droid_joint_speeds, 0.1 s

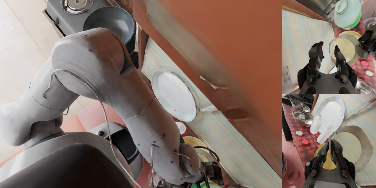R joints -141 -51 110 -129 -103 -20 -33, 266 -187 193, 65 75 -10, 65 -48 59, 4. L joints 134 97 -155 -101 5 7 -21, 334 -245 315, 34 -67 -66, -76 21 -61, 33. Camera 226 36 875, 15 20 -97, 80 -60 0

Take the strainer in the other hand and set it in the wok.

[0.00, 0.00, 0.00, 0.00, 0.00, 0.00, 0.00, 1.00, 0.18, 0.10, 0.11, 0.30, -0.03, -0.19, 0.04, 0.73]
